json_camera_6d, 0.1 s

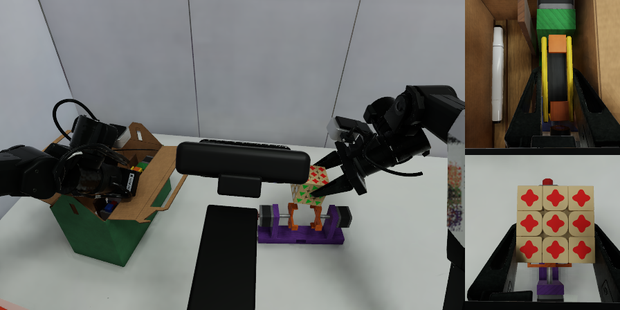R 165 52 600, -81 44 39, 4 -62 78, 55. L -223 58 664, 18 12 98, 96 19 -20, 24. Camera 593, 0 -78 -63
{"right": {"position": [0.165, 0.052, 0.600], "rotation": [-0.584, -0.649, -0.487, 0.040, -0.623, 0.781], "gripper": 0.055}, "left": {"position": [-0.223, 0.058, 0.664], "rotation": [0.206, -0.975, 0.086, 0.962, 0.185, -0.201], "gripper": 0.024}}

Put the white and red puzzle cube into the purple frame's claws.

{"right": {"position": [0.165, 0.052, 0.600], "rotation": [-0.584, -0.649, -0.487, 0.040, -0.623, 0.781], "gripper": 0.014}, "left": {"position": [-0.223, 0.059, 0.663], "rotation": [0.195, -0.975, 0.108, 0.969, 0.175, -0.176], "gripper": 0.000}}
